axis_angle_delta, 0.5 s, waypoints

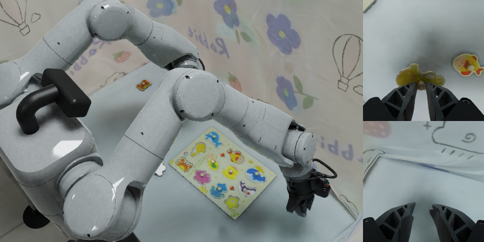R 476 -408 127, 9 -41 -91, -97 -24 1, 26. L 499 170 71, 11 18 -98, -86 50 0, 11. Camera -77 -540 1112, 39 48 -79, 77 -63 0

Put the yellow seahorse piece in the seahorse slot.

right position: 0.0 0.0 0.0; rotation: -0.65 -0.02 0.76 0.1; gripper: 2.6
left position: -5.4 -13.4 -1.0; rotation: 0.00 0.01 1.00 19.4; gripper: 0.0
